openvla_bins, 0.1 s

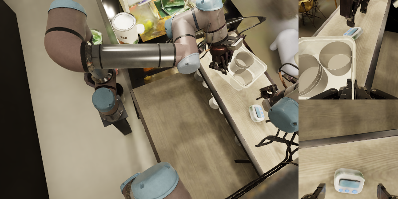R 461 41 684, 6 27 96, -22 -93 28, 87. L 326 -123 731, 45 62 64, -72 68 -15, 4. Camera 1056, 0 -33 -94

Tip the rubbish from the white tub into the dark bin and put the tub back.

128 128 128 128 128 128 255 128 128 128 128 128 128 0
